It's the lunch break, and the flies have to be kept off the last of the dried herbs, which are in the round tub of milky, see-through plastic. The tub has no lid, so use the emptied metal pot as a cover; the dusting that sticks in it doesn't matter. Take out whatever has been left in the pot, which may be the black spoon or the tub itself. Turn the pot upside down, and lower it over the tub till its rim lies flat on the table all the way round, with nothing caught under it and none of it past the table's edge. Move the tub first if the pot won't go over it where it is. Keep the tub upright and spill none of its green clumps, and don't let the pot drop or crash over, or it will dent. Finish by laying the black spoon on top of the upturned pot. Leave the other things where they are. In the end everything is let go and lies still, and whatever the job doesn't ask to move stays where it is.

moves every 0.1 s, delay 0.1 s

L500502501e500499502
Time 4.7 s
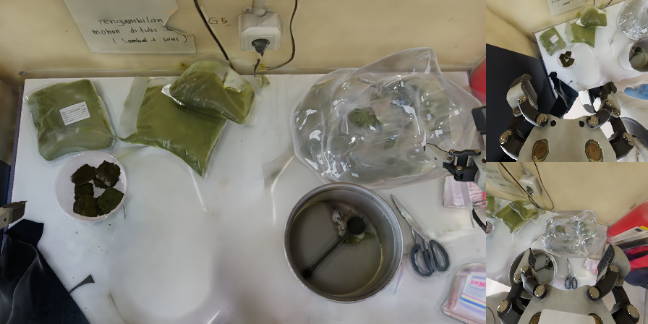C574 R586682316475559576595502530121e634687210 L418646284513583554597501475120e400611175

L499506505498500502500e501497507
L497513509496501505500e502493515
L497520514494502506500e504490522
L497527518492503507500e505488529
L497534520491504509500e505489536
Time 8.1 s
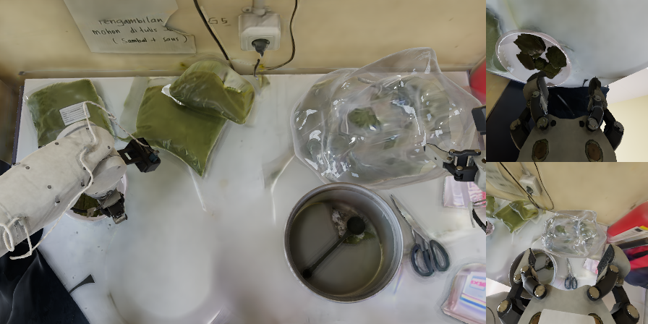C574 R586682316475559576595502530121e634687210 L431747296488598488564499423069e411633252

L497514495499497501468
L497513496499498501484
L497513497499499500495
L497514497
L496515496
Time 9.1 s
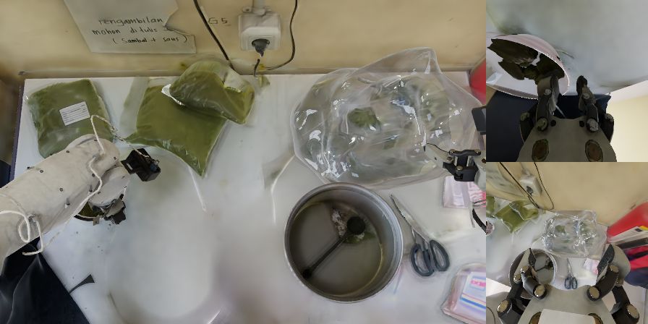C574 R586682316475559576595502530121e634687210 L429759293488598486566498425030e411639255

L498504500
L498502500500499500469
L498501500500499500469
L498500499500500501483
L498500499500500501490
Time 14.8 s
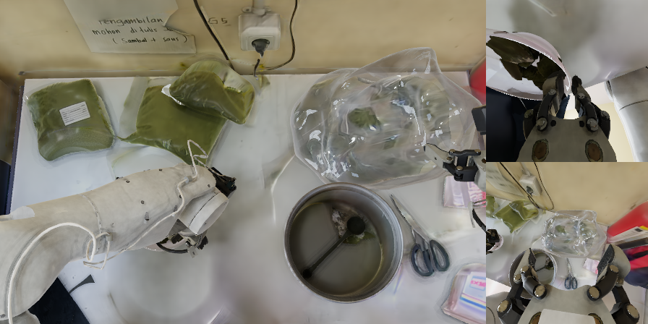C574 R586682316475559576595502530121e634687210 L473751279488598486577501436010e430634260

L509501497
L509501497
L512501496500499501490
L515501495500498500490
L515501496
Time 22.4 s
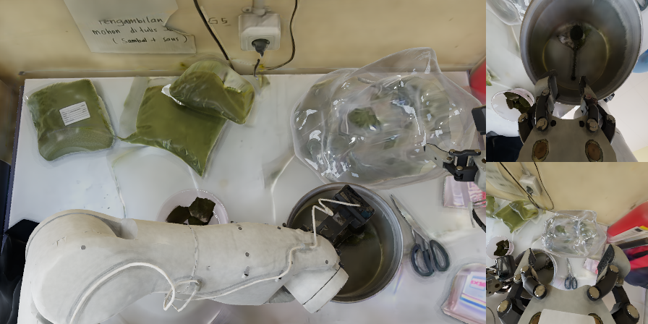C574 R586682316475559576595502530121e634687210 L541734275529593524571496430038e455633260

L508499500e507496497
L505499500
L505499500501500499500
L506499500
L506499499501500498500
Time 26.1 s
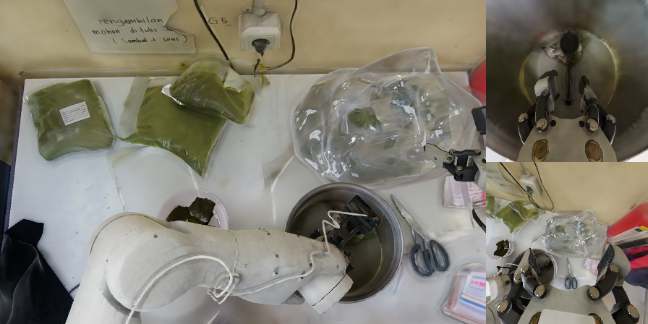C574 R586682316475559576595502530121e634687210 L551758277534590529569497428038e467651263

L502512500
L502512500
L502513501
L502515500
L502516500
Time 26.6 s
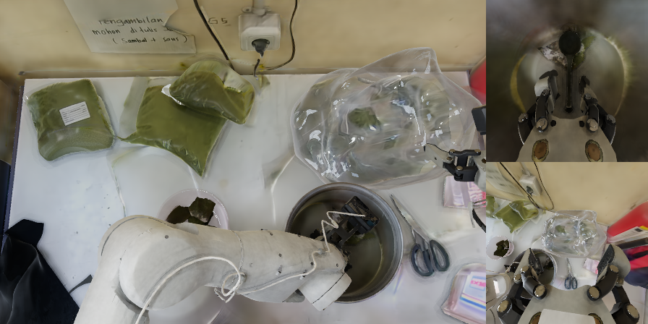C574 R586682316475559576595502530121e634687210 L552764278534590529569497428038e469656263

L502515500
L502514500
L502510500
L501506500
L501503500500500500461
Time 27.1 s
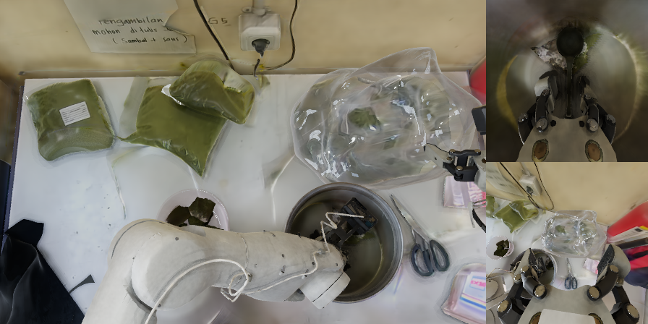C574 R586682316475559576595502530121e634687210 L553770279534590529570497428038e471661262

L500502499500500500461
L500502497499501500475
L500502496499501500486
L499502497499500500486
L499502498500500500486
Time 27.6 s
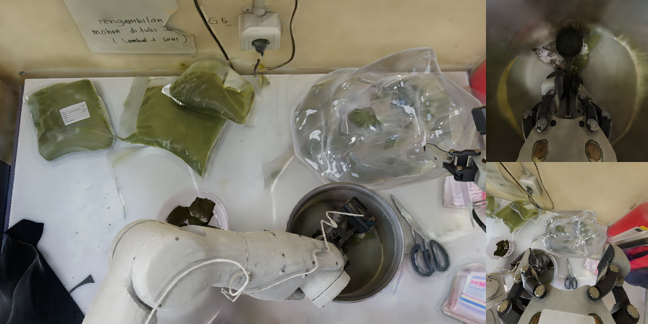C574 R586682316475559576595502530121e634687210 L553770279534589529569497428014e471660262

L499489498
L499477498
L501458502
L501448503
L502442503
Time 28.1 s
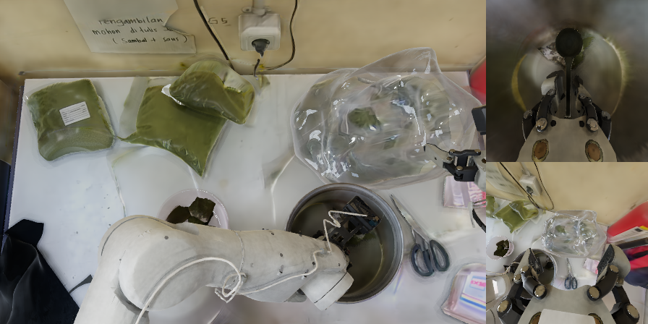C574 R586682316475559576595502530121e634687210 L552757278533590528569497428014e468651262

L501442502
L501441503e483468495
L501441503e484468493
L503463503
L502486502
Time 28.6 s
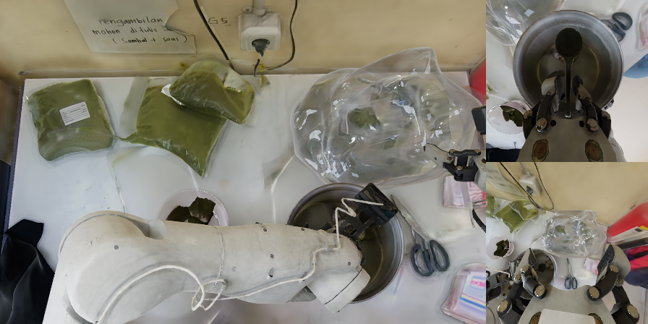C574 R586682316475559576595502530121e634687210 L552731278534589529569497428014e462637260

L500498500
L501498501
L501497501
L501497501
L501498501
hold
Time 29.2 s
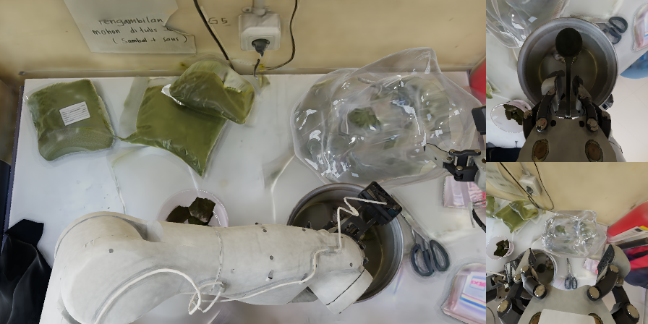C574 R586682316475559576595502530121e634687210 L552731278534589529569497428014e460634259

hold
L490496515500497501490e495495499
L463485554501491504490e483483496
L425464601502482506490e467469490
L386433630504474505490e453458481
L422449584504483502490e469472486
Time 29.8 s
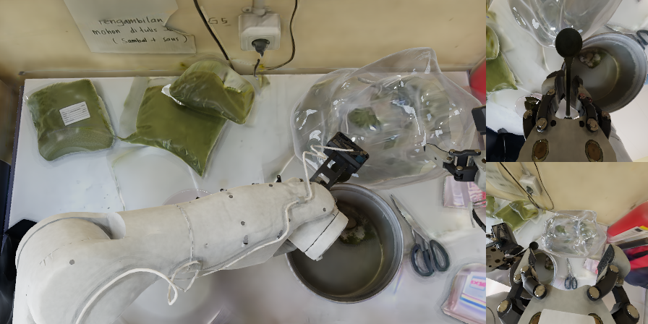C574 R586682316475559576595502530121e634687210 L531721304524592533580501440014e452628257

L405431575505482501490e465472479
L363403571502478499490e453465467
L393418562506480498490e463475474
L398422532505484497490e467480472
L379415512502486495490e461481464
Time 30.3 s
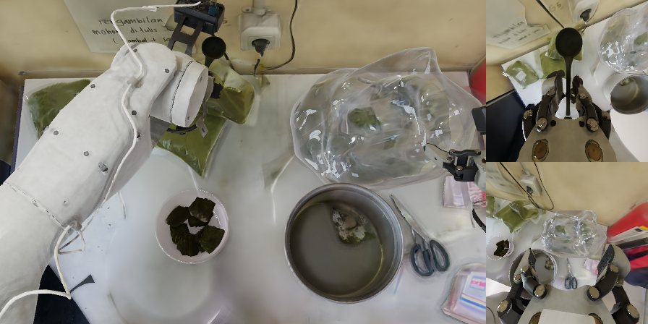C574 R586682316475559576595502530121e634687210 L480684339512590543595502469014e432613245

L405432515506487496490e470487473
L433455499504491497490e480492479
L450469492500495498490e485495484
L464477499502495499490e489498490
L493496500
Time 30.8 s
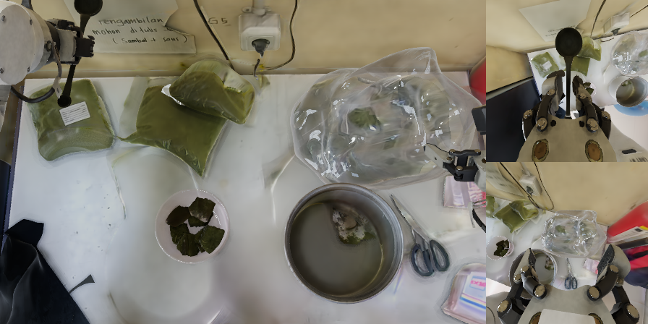C574 R586682316475559576595502530121e634687210 L440657341510587548599497485014e420608234

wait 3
R499501500e500500500
R497503500499499500500e500500501
R494507501498497500500e499501503
R491510502498495500500e499502505
R488513502497494499500e498502507
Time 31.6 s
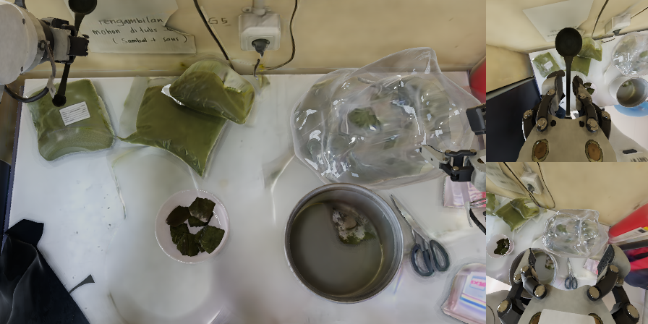C574 R584684316473561575594502533121e634687211 L439656341510587548599497486014e419608233

R485515501496492499500e498502509
R482517501496491499500e497502510
R480519501495490499500e497501511
R478521500495489498500e497500513
R477522500495488498500e497499514
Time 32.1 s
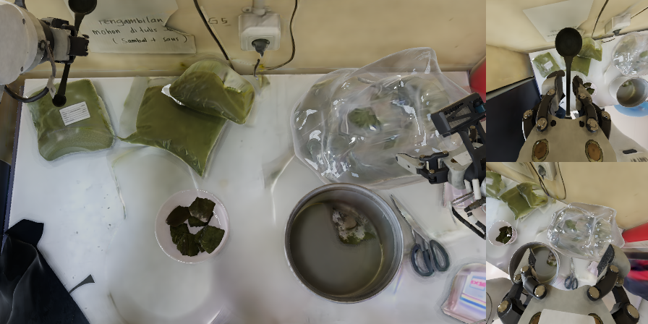C574 R574694316462567564587502549121e633687216 L439656341510587548599497486014e419608233

R475523498494487497500e496499515
R475523497495487497500e496497516
R475523496495486496500e496496515
R477524495494486495500e496494517
R479524493494486495500e495492517
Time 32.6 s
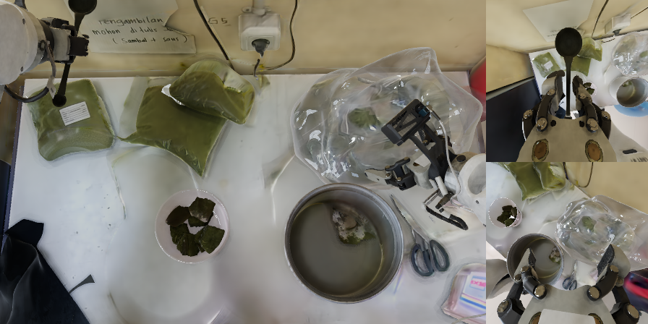C574 R562706315454575547574503568121e631686223 L439656341510587548599497486014e419608233

R482524492495486494500e496491515
R486524492495486493500e496490515
R489523492495487493500e495488515
R493522492495488493500e496487514
R497521492495488492500e496486513
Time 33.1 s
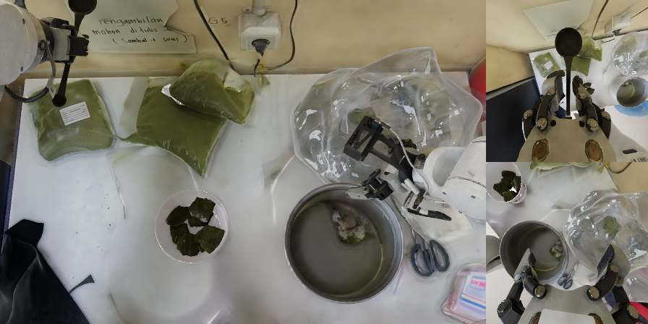C574 R554719310453584527554503584121e629681231 L439656341510587548599497486014e419608233

R501520492495489492500e496485511
R505518493496491492500e497485509
R508516494496492492500e497486508
R510514494496492493500e497486507
R512512495497494493500e498487505
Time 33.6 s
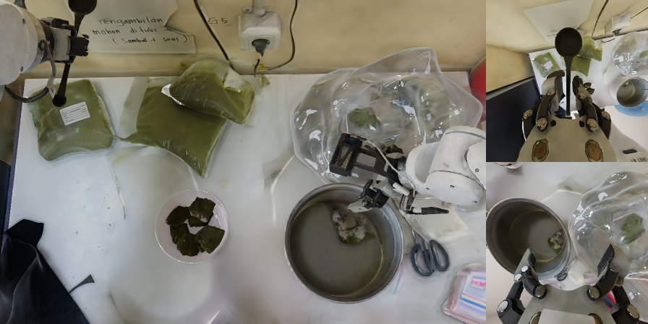C574 R556729305462592512538504592121e627674236 L439656341510587548599497486014e419608233

R512510497497495494500e498488504
R511508497497496495500e498489504
R510506498498497495500e499491502
R508504498499498497500e499494501
R505502499e500496500
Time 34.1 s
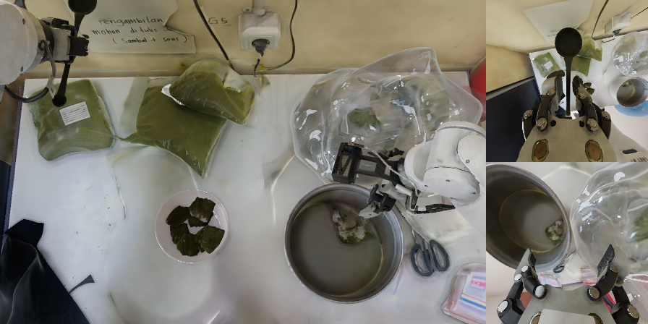C574 R561734303470595504531506595121e626669238 L439656341510587548599497486014e419608233

R502501500e500498500
hold
hold
hold
hold
R499503500500500499460
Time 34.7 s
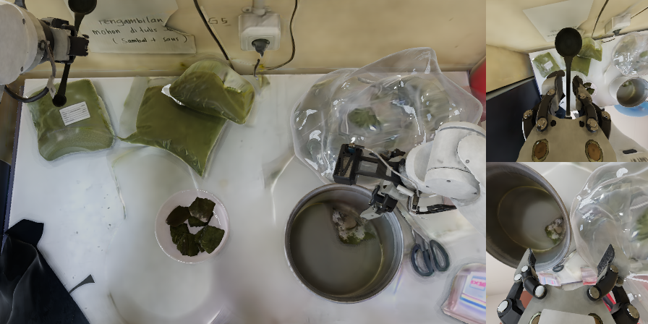C574 R562734303470595504531506595121e626668238 L439656341510587548599497486014e419608233

R498506500500500499460
R496509500500499500460
R495512499500499500460
R494519499499500500462
R492524499499500500477
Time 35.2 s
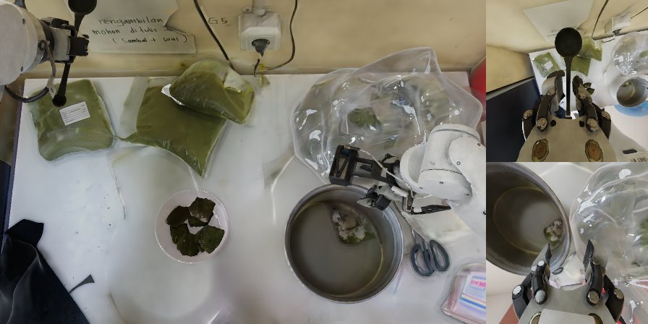C574 R560738303470595504530505595056e625669239 L439656341510587548599497486014e419608233

R494521499499500500492
R496516499
R498510500
R499506499e499497502
R499503500500500499460e499496501
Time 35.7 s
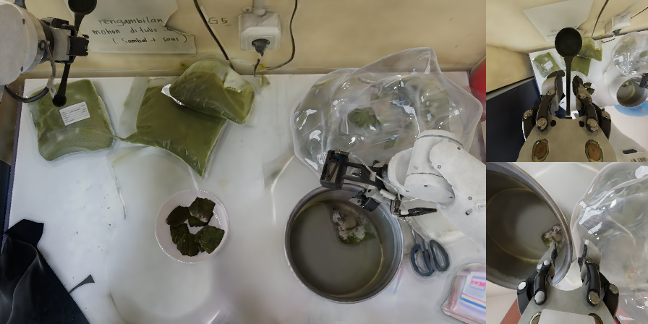C574 R558746303470595504530506595041e624671241 L439656341510587548599497486014e419608233

R500501500500500499460
R500500500500500500472
R501500500500500500489
R501500500500500500489
R501500500500500500489
R499490493
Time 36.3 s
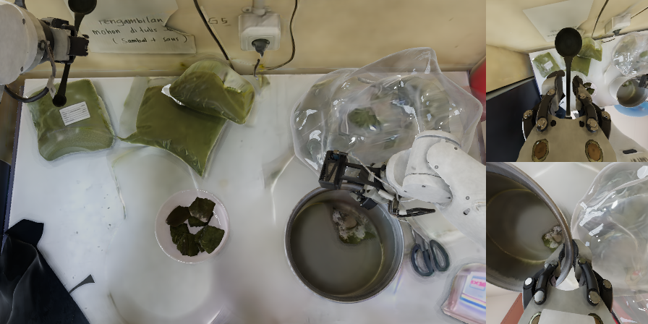C574 R557746303470595504531506595012e624670241 L439656341510587548599497486014e419608233

R496479486
R493472483
R493472484501499500491
R493472484501499500491
R493471484501500500492
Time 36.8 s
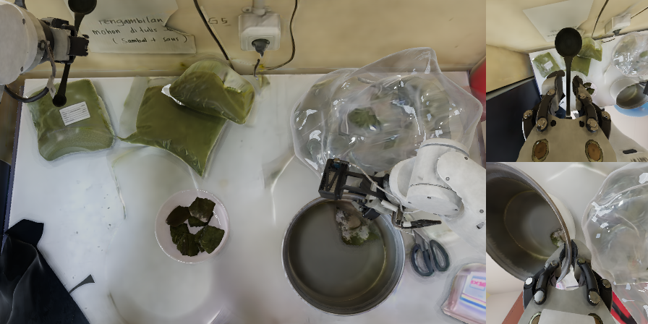C574 R555735295471596503531507595008e627667237 L439656341510587548599497486014e419608233

R493471484
R494471484
R495482491e503489494
R497493498e501492497
R499498500
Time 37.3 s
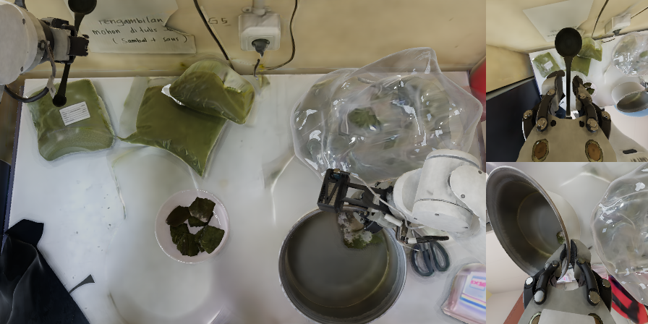C574 R554725289471596504531506595007e628664234 L439656341510587548599497486014e419608233

R498498500
R498498500
R498499499
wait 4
R487492503503495500493
R474486505505491500493
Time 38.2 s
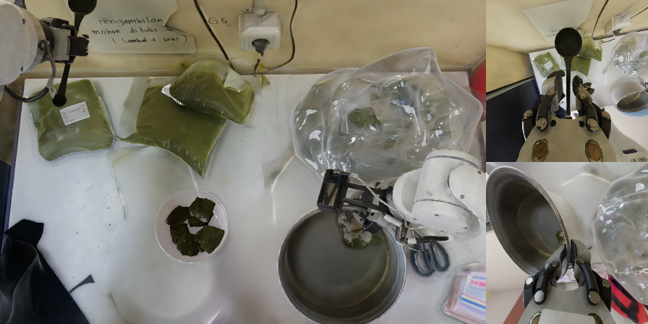C574 R552724289471596504529505596007e627663235 L439656341510587548599497486014e419608233

R467482507507490500493
R478488505505493499493
R478488505505493499493e488484513
R473486506505491499493e484480516
R469482507506490499493
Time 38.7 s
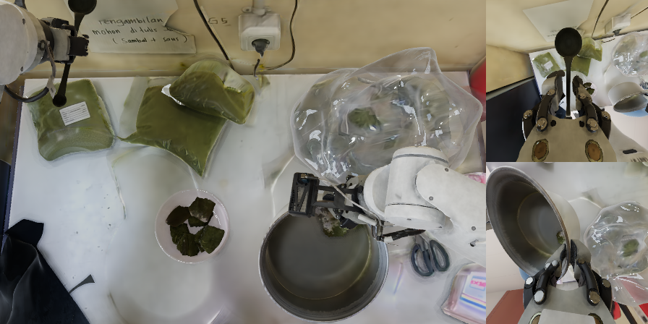C574 R539718292471595508515496599007e622658242 L439656341510587548599497486014e419608233

R479488506505493499493
R478488506505493500493
R473486507506492500493
R467482507507490500493e478481514
R478488506505493500493e484483508
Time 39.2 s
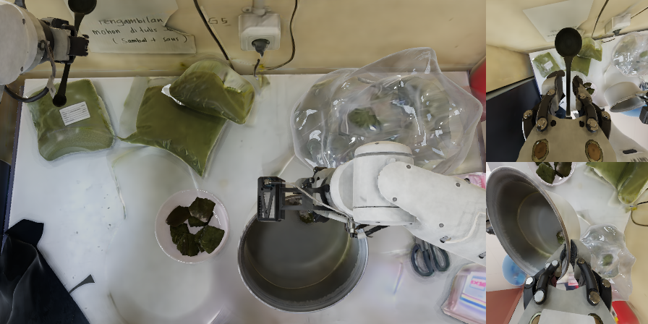C574 R525711294469594512500487599007e613652250 L439656341510587548599497486014e419608233

R479488507505494500493
R474487508506492500493
R467483507507490500493
R478488506505494500493
R477488506505494501493
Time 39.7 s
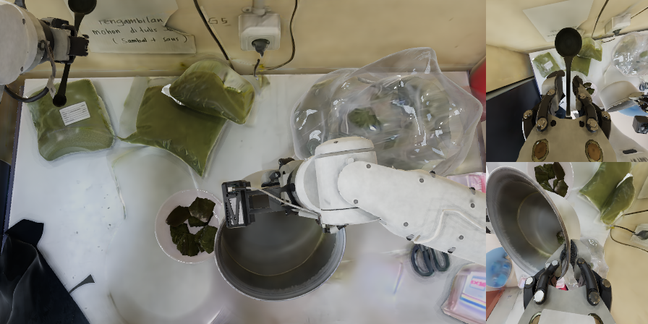C574 R512704297467593517486478596007e604645255 L439656341510587548599497486014e419608233

R472487508507492501493
R466484508508491502493
R478489506505494501493
R478490506505494502493
R471488507507492502493
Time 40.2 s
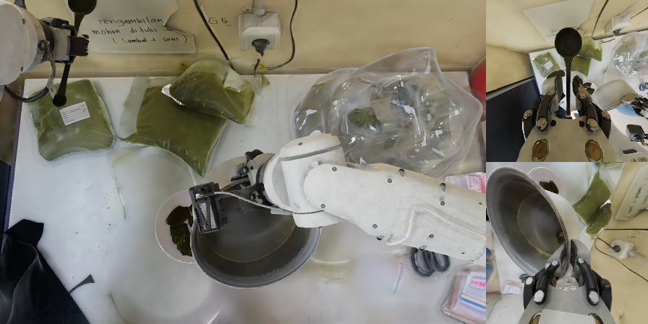C574 R498698300462590522473467590007e595643260 L439656341510587548599497486014e419608233

R466486506507491503493
R479491505505494502493
R480491506505495502493
R472489507507492503493
R466487506508490504493
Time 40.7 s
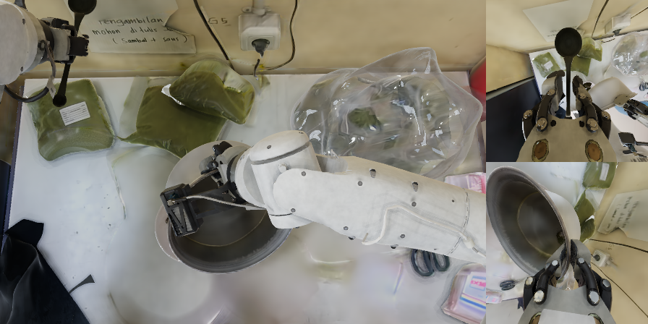C574 R485693303456586526464457583007e588642262 L439656341510587548599497486014e419608233

R467488506508490505493
R466489506509490505493
R473492505507492504493
R472493504507490506493
R467493505510488508493
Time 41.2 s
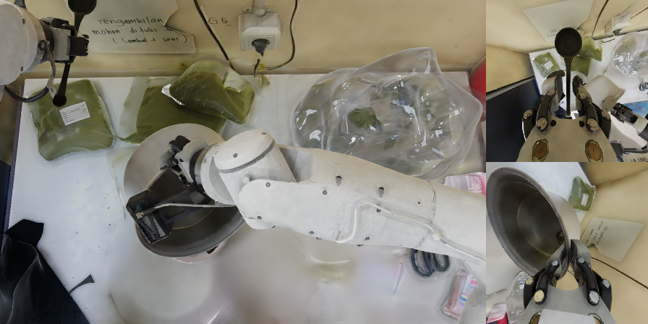C574 R469688305444578529454442567007e579644265 L439656341510587548599497486014e419608233

R479496502506493505493
R482500500505492505493
R476499502509489508493
R476504498509487510494e500514504
R480506495509487511494e504515503
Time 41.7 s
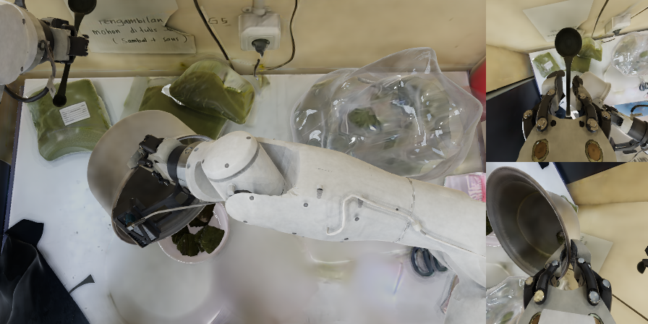C574 R454686305427563526452425545007e577652268 L439656341510587548599497486014e419608233

R487512494509488510494
R490516493508488511494
R495522489506487512494
R499526488506487512494
R502530487506488511494
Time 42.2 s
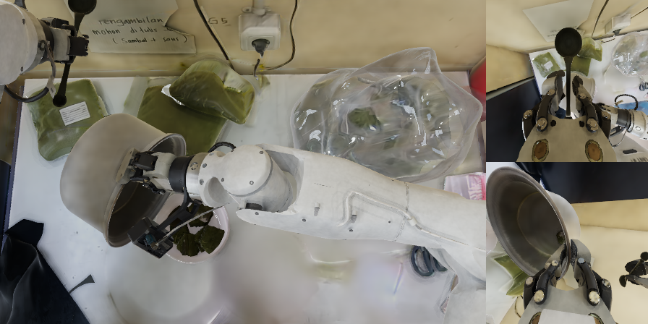C574 R449692301411543516461411523007e581661269 L439656341510587548599497486014e419608233

R503529488505490510494
R503523491502493507494
R504518493501495506494
R504514496502496506494
R504514497502497504494
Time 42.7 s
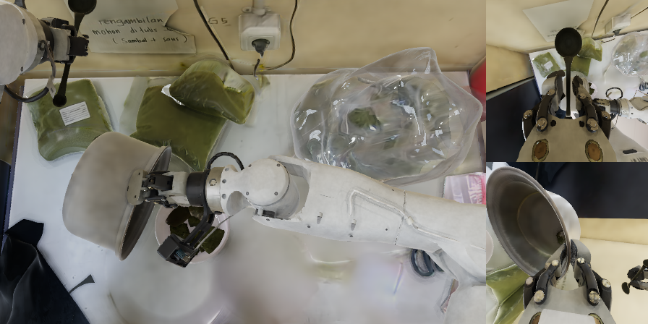C574 R450704295404528503473404511007e585672268 L439656341510587548599497486014e419608233

R502511498501498503494
R502508498501498503494
R502507499501498502494
R502507500501498502494
R501506500501499502494
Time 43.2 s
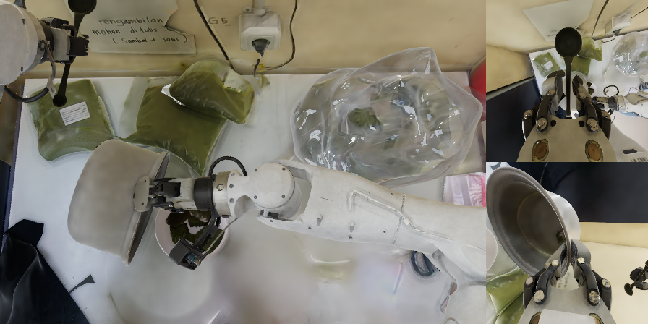C574 R451708293403524500476403508007e586676268 L439656341510587548599497486014e419608233

R501506499501499502494
R501504499
R501502501
hold
hold
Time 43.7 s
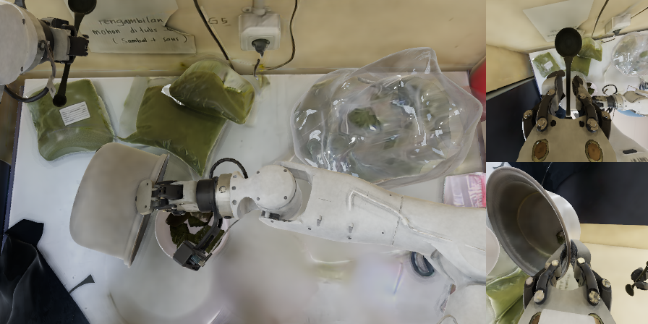C574 R451710293402522498478403507007e587678267 L439656341510587548599497486014e419608233

hold
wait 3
R513506496502500508494
R526511493503499515494
R523517492500499509494
R521517492500500509494
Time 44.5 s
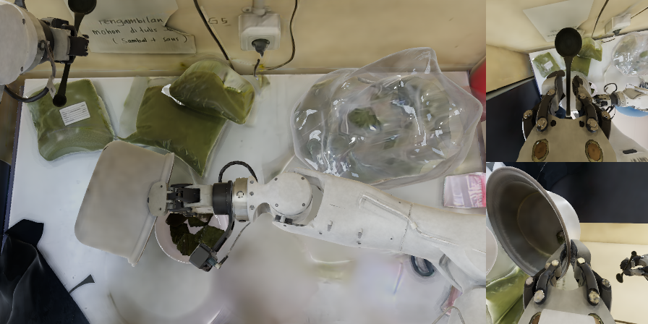C574 R457712292400509499491400503007e592683265 L439656341510587548599497486014e419608233

R526513490503500514494
R523518491501500510494
R523519492501500510494
R526517492503500514494
R521519494502500509494
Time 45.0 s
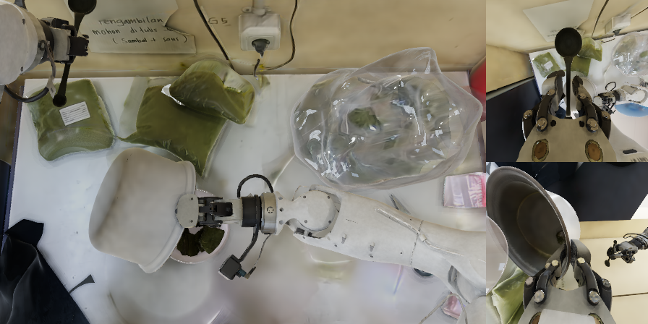C574 R469717288401486498514401497007e598693259 L439656341510587548599497486014e419608233

R518519494501500508493
R519514494503500512493
R511513496501501506514
R502507499499500501507
hold
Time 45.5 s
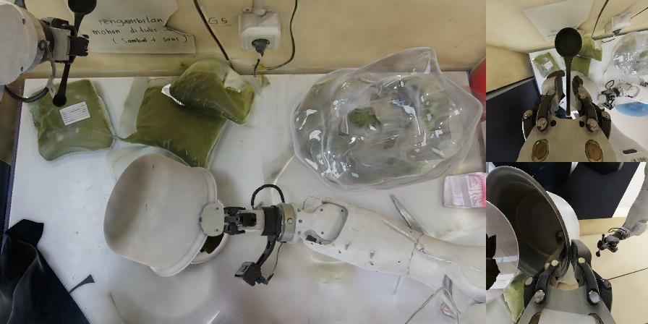C574 R478724286404472497529404493012e599701254 L439656341510587548599497486014e419608233

R499502499
R499502499
R499502499
R506507497498502495513
R514511495498504490513
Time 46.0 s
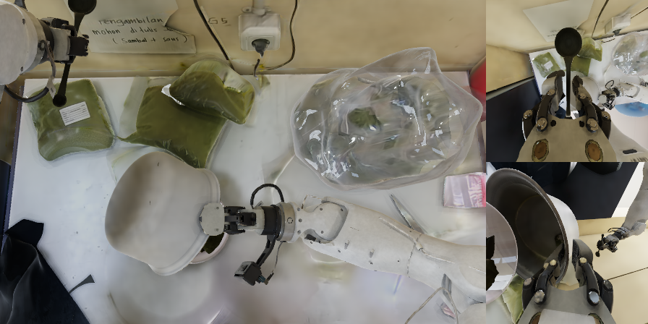C574 R478725285404474499526404494018e601701253 L439656341510587548599497486014e419608233

R521516494497507491520e528498481
R522519494497510494513e526503477
R523525493496511494520
R522528492496511494514
R514518495497507496508
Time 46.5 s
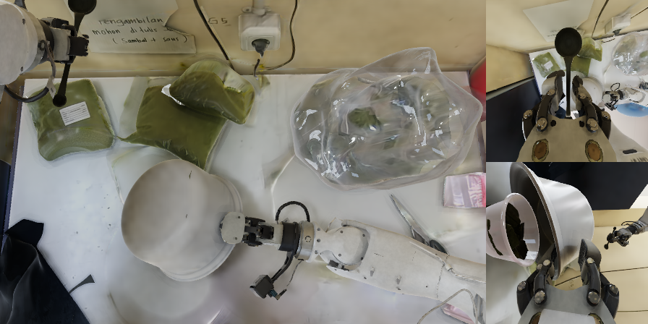C574 R488734283402487514513401496046e611700246 L439656341510587548599497486014e419608233

R512520494497506495515
R515527496497509493513
R511521495497506495508
R509521494497502494514
R512528496498502492512
